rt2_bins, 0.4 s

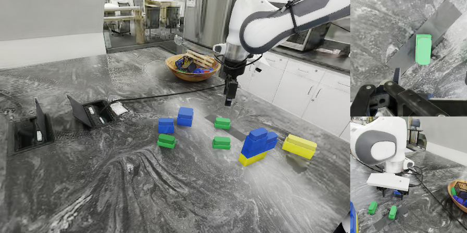R 548 -85 131, 0 1 -100, -40 92 1, 88. Camera 375 574 499, 43 -70 -57, -84 -55 4

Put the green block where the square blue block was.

1 128 128 128 128 128 128 1
